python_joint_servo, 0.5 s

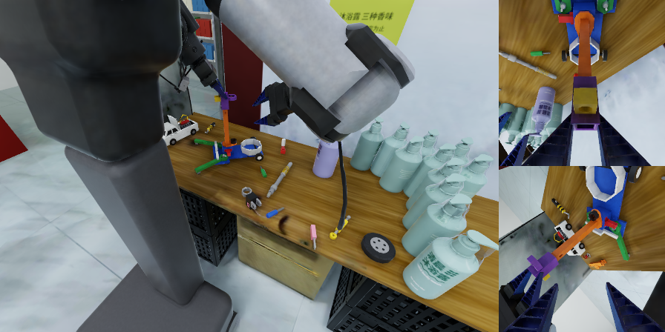R joints -13 -54 14 -95 -105 65 -46, 334 -169 255, 19 76 -62, -62 -40 -68, 59. L joints -39 30 -37 -115 40 80 -99, 381 -17 272, 30 -40 -86, 80 60 0, 28. Camera -279 -440 585, 69 33 -64, 44 -90 1
right.servo_j([-0.226, -0.948, 0.241, -1.665, -1.840, 1.137, -0.802])
right.gripper.move(0.059)
left.servo_j([-0.681, 0.518, -0.651, -2.008, 0.699, 1.403, -1.736])
left.gripper.move(0.028)

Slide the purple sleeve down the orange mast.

right.gripper.move(0.060)
left.servo_j([-0.608, 0.497, -0.708, -1.901, 0.632, 1.259, -1.673])
left.gripper.move(0.000)
